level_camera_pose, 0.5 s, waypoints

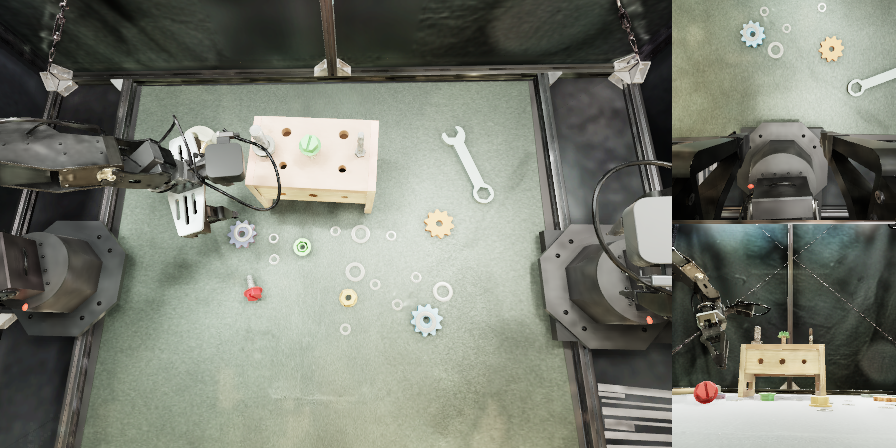R 291 386 54, -20 98 1, 2 -1 100, 58. L -209 568 195, 37 92 9, -19 -2 98, 49. Camera 645, -4 97 25, 100 5 0
R573597263480598501502499600058 L448642299537592509481498598049

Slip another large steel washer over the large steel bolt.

R573596263480598501502499600057 L447644298536593508482498598049
